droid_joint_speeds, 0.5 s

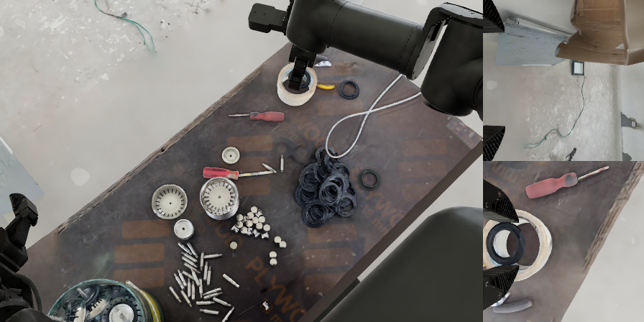R joints -34 -38 37 -61 -2 66 44, 418 -444 76, 0 1 -100, 42 -91 -1, 53. L joints -11 10 -3 -103 7 53 -5, 593 230 249, 81 -12 -57, -15 -99 0, 105. Camera 165 29 995, 21 -23 -95, -73 -68 0

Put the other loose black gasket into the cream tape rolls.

[0.00, 0.00, 0.00, -0.01, 0.00, 0.02, 0.00, 0.33, 0.00, 0.00, 0.00, 0.00, 0.00, 0.00, 0.00, 0.00]
